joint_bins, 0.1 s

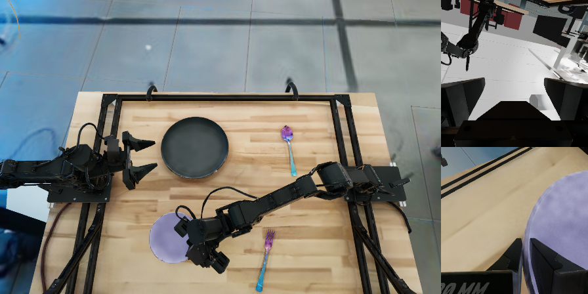R joints 19 135 108 -18 -10 -30, -233 115 85, -40 58 -71, 67 71 21, 7. L joints 7 1 2 2 -13 -14, 40 226 217, 23 -97 5, 94 21 -26, 80. Camera -295 26 1030, 40 0 -91, 0 -100 0

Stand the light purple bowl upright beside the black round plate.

129 119 111 137 139 138 0 128 128 128 128 128 128 255
